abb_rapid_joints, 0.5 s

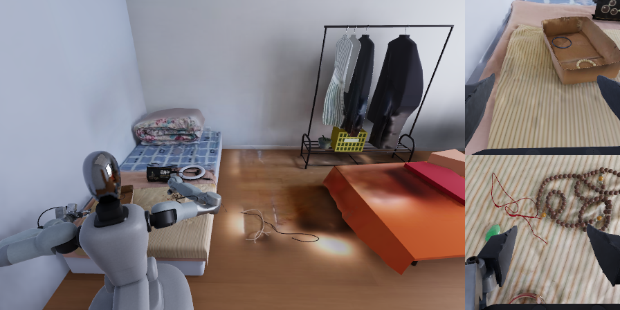R joints -11 34 -24 96 101 -42 43, 631 -302 89, 62 3 -78, 2 -100 -2, 64. L joints -34 6 88 -129 -82 1 -22, 502 298 208, 89 -20 -40, -23 -97 -1, 90. Camera -924 -256 1275, 82 -29 -49, -33 -94 0
T_ROB_R: MoveAbsJ [-10.9,33.6,-23.9,95.6,100.6,-42.3,43.1], vmax, fine, tool0;
T_ROB_R: g_MoveTo 63.8;
T_ROB_L: MoveAbsJ [-33.9,5.8,87.8,-128.6,-81.7,0.8,-21.8], vmax, fine, tool0;
T_ROB_L: g_MoveTo 90.4;

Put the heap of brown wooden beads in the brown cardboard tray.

T_ROB_R: MoveAbsJ [1.4,38.8,-37.4,84.5,106.6,-42.0,43.7], vmax, fine, tool0;
T_ROB_R: g_MoveTo 63.6;
T_ROB_L: MoveAbsJ [-26.7,19.2,83.4,-132.6,-75.4,-4.5,-12.5], vmax, fine, tool0;
T_ROB_L: g_MoveTo 92.2;
